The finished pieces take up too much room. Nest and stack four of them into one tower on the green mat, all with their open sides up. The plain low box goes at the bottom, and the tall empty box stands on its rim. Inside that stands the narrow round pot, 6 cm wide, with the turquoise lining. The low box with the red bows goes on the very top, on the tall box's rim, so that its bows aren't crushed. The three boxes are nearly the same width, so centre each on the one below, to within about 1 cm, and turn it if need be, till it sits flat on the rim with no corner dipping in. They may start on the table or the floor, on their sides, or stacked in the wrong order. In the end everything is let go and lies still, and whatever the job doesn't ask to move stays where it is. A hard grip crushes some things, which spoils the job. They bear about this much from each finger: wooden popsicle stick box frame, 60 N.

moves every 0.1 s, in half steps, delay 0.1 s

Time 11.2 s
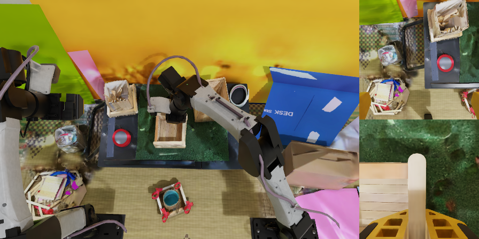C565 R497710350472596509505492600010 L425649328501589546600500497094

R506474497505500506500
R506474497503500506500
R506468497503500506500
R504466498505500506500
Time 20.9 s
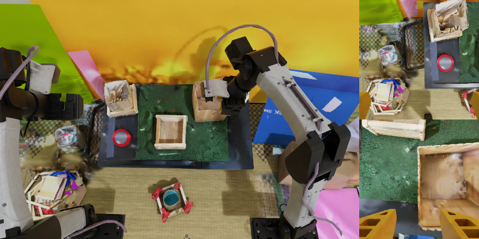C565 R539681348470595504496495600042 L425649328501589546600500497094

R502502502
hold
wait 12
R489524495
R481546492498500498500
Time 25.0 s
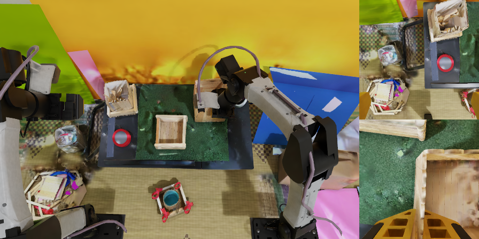C565 R534700349469595505496493600002 L425649328501589546600500497094

R500504496
R500504496
R491472493498502500505
R481438488
R479402486
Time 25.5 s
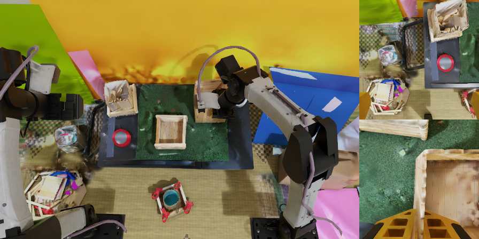C565 R535699348470596503496496600002 L425649328501589546600500497094

R475376492508500503500
R460374480512498503500
R449380467512496501500
R432408460512502501500
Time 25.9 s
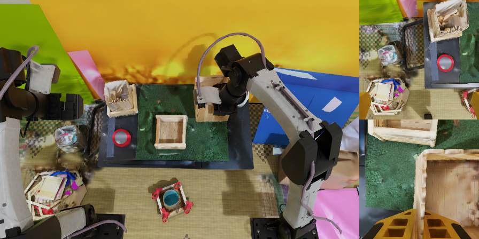C565 R533684343472596499495499600002 L425649328501589546600500497094

R424434461512508501500
R428456463508514499500
R430468463506518499500
R430474463506522499500
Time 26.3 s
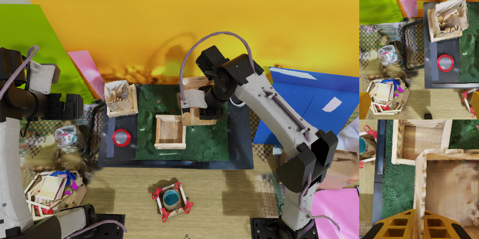C565 R520677336471596501494497600002 L425649328501589546600500497094

R430480463506522499500
R428486463506522501500
R432492464506524503500
R441496468506522501500
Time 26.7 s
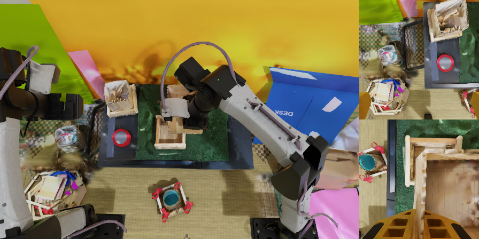C565 R510676329471596502500498600002 L425649328501589546600500497094

R457502470504520498500
R472512481504516498500
R481520492504514498500
R491524493504510496500
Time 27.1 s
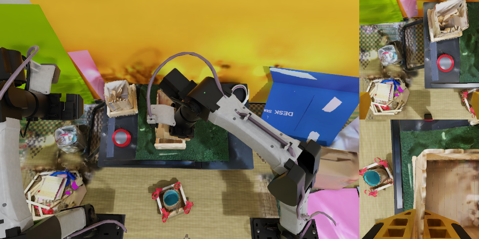C565 R500678324469595505507497600002 L425649328501589546600500497094

R491514495506508497500
R491510493506504497500
R491504493506504497500
R491502495508504499500
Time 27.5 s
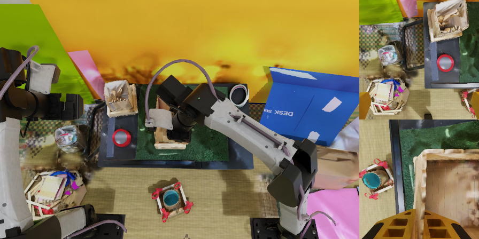C565 R499683323470595505510498599002 L425649328501589546600500497094

R489504495508502499500
R493502495506502497500
R496492496506502499500
R496490498508502499500
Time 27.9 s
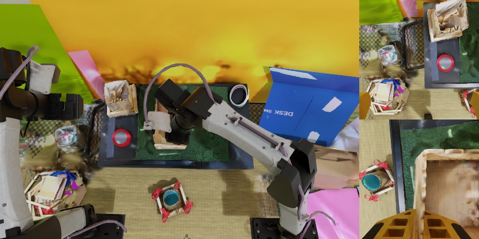C565 R498685322470595505510498599002 L425649328501589546600500497094

R496490498508502499500
R498488498506502499500
R498488498506502499500
R498488498508502499500
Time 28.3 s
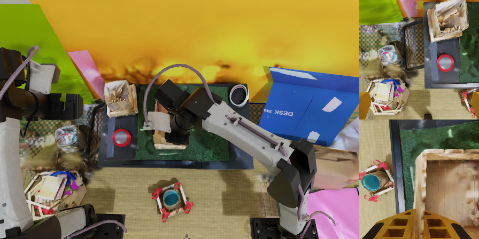C565 R498686322470595505510497599002 L425649328501589546600500497094

R498486498508502499500
R498486498506502499500
R498484498506502499500
R496484498508502499500
R496484498508502499500
R496484498508502499500
R498484500506502499500
R498484500506502499500
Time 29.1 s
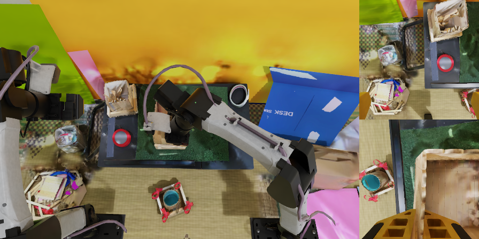C565 R498686322470595506510497599002 L425649328501589546600500497094

R498484500506502499500
R498484500506502499500
R498484500506502501500
R498484500506502501500
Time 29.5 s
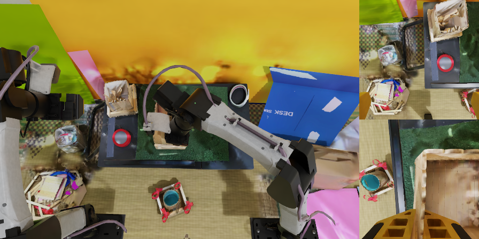C565 R498686322471595506510497599002 L425649328501589546600500497094

R498484500
R498484500
R498486500
R498486500
R498486500
R498486500
R498486500
R498486500
R498490500
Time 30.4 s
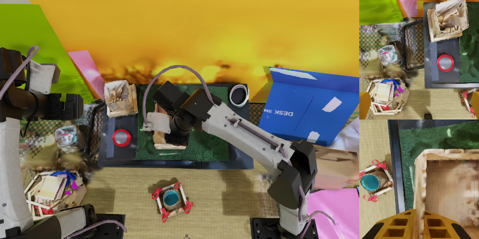C565 R498685322471595507511496599002 L425649328501589546600500497094

R498494502
R498494502
R498494502
R498500502504496502500
R496506502508494501500
R498512502510490499500
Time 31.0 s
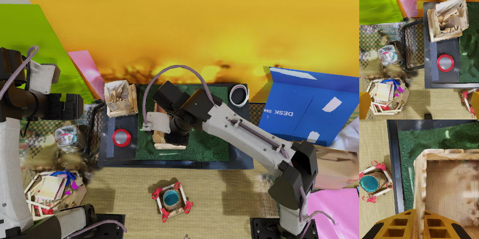C565 R497685322470595509511494599002 L425649328501589546600500497094

R502514500510490497500
R502514500510488497500
R504514502510488497500
R502514502512488499500
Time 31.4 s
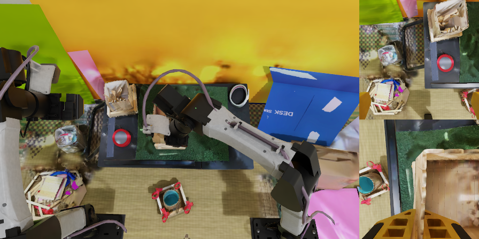C565 R497687322469594512508491599002 L425649328501589546600500497094

R502514502510490499500
R504514500508492497500
R504516502504494498500
R502516502504494498500
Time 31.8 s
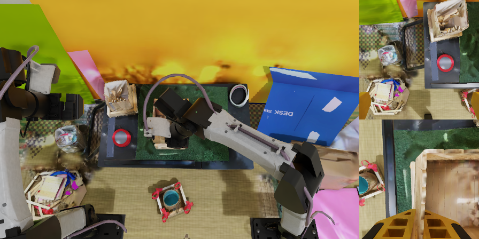C565 R497689323468594514505487599002 L425649328501589546600500497094

R502512502502496498500
R504510504
R504514504
R506520503498500496500
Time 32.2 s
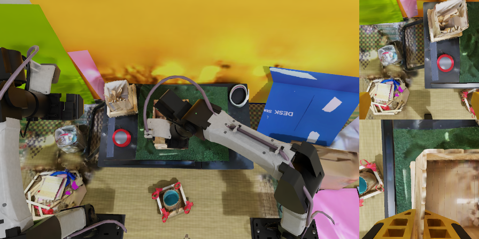C565 R497691323468594514505487599002 L425649328501589546600500497094

R506518501
R504514502
R504514502
R504514502
R504514502
R504514502
R502514500
R502512500
R502512500
R502512500
R502512500
R502512500
R502512500
R502512500
R502510500
R502510500
R502510500
R502510502
R502510502
R502510500
R502510500
R502510500
R502510500
R502510500
R502510500
R500500500500500500500
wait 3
R500500500500500500534
R500500500500500500534
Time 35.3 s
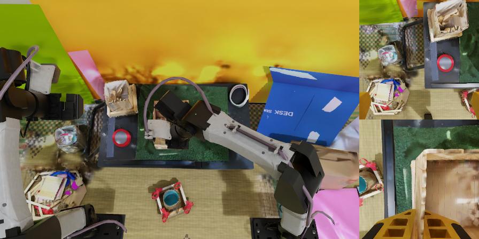C565 R497692322469594514504487599010 L425649328501589546600500497094

R500498500500500500518
hold
hold
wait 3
R494472499 L525510486500510500460
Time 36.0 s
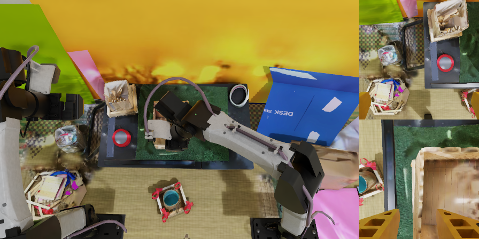C565 R497692322469594514504487599035 L425649328501589546600500497094

R489448495502500504500 L547522469500518500460
R480428502507500507500 L560526460500522500460
R478422504507500509500 L562528458504526500475
R482424500507500507500 L560534460504526500487
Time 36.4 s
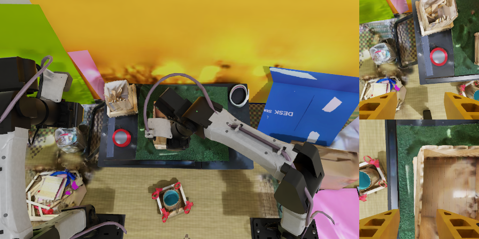C565 R498687322470595513504488599035 L432652324506589545599500488037

R484428498507500507500 L562544456500528500500
R484446500507502505500 L545532467500522500500
R498440502505506506500 L543534470500522500500
R512430503505508506500 L549540469500524500500
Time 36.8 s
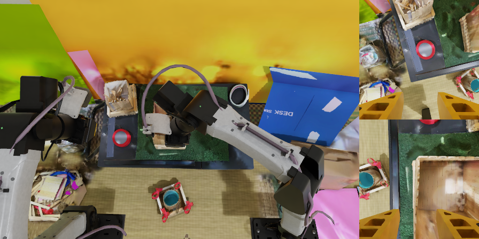C565 R498679321469594514503487599035 L441658318512589544597500474030

R521416506505512508500 L560550458496528498500
R513428507507510509500 L543536468498520498500
R533444505505518512500 L541536470494516501500
R558458500503524510500 L547542467490518501500
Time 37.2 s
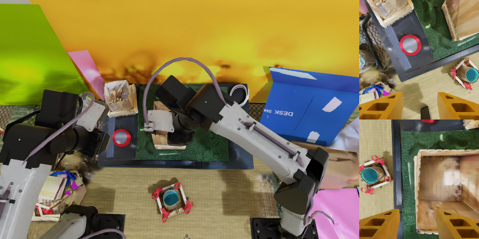C565 R500672320471595513505487599035 L450665312518590540592499460030

R582462492501530508500 L554552460486520501500
R560464496503524508500 L535538472490510501500
R558472496503526508500 L535538472490510503500
R564484496501530508500 L541542470490512505500
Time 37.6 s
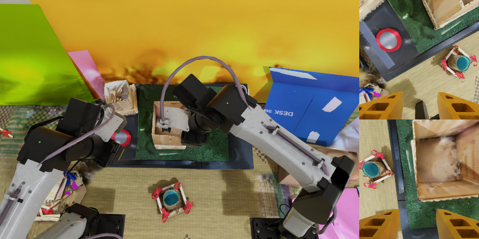C565 R510669319471594516514488598035 L458671307523592531586496449030

R578488494499536508500 L550554461486516505500
R558480498501530510500 L531542473488510505500
R554480499503530510500 L532544475489508507500
R558488498503530510500 L539550472489512509500
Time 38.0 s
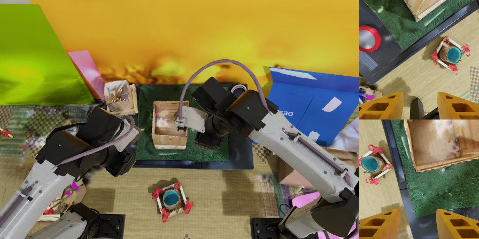C565 R521670317472594518528490595035 L466678301524594523579495439030

R570492495501534508500 L549560463485516512500
R552486499503528508500 L531548473489508511500
R550486499503528508500 L532548475491508511500
R554492501503532508500 L537552472493510513500
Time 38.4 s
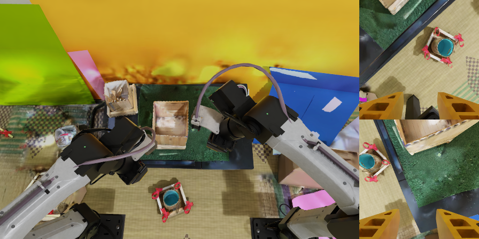C565 R530670316473594521541491591035 L474685296523596515572493431030

R568496499501536508500 L545562465489514515500
R550490501503530508500 L528550473491506513500
R548490499503530508500 L526550475493504513500
R550494499503532508500 L533554473495506515500
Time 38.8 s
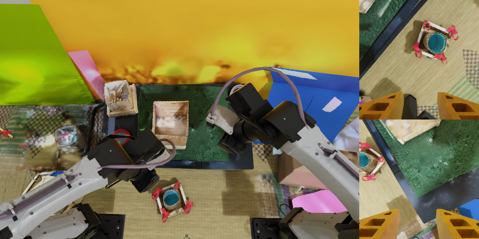C565 R539671316475594524553493584035 L481692291519598508566494425030

R562496500503536508500 L541566466494510519500
R544492502505528508500 L524552476494504517500
R542492500505528508500 L522552478496502517500
R546496499503530506500 L530556477497502514500
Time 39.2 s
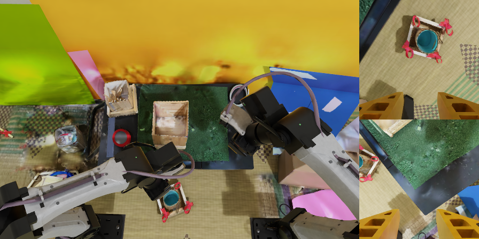C565 R547672315476593528565494576035 L488700286513599503561495421030

R558498498503536506500 L537568468498504518500
R542494500503528506500 L522552478500500516500
R542494500503528506500 L518554482501500514500
R546498499503532506500 L527558485503500512500
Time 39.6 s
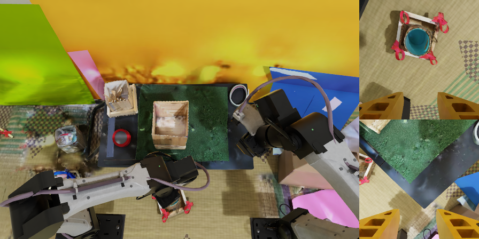C565 R555672315479593530574495567035 L495709281506600500557497418030

R556500497503536506500 L530574479501502514500
R542496498505528506500 L517556484501500512500
R542496500505528506500 L507558493503498508500
R546498499503532506500 L504568500504496504500
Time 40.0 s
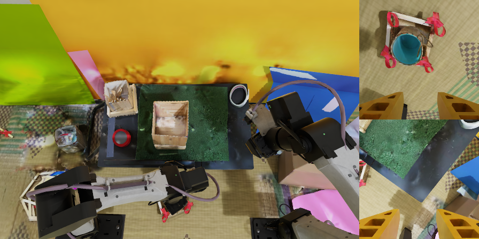C565 R562673314482593533583497556035 L500719278501600500555499416030

R552500499503536506500 L493590495503498508500
R562498498505544508500 L479568492501498514500
R570500495505548508500 L479536494501498512500
R574498497505552508500 L488512501503498506500
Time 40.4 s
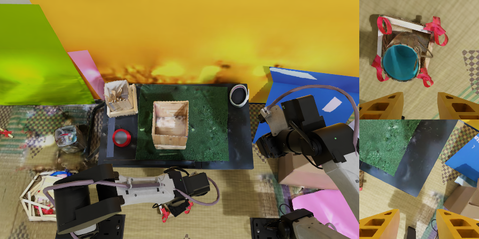C565 R571674313486592536592499540035 L501729277501600500555500416030

R574498497505554506500 L490508501
R572498497505552506500 L490508501
R568498495504548504500 L490508501
R556496495504540504500 L490508501
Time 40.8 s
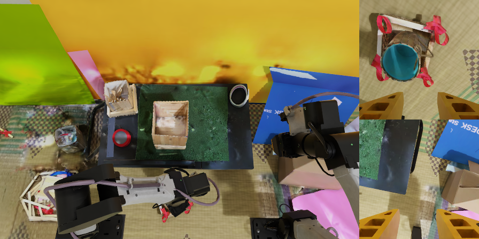C565 R581675313492592539598501517035 L501729277500600500555500416030

R546494496504532502500 L490508501
R538494494502526502500 L490508501
R532494495502522502500 L492508501
R528494495502518502500 L496506500
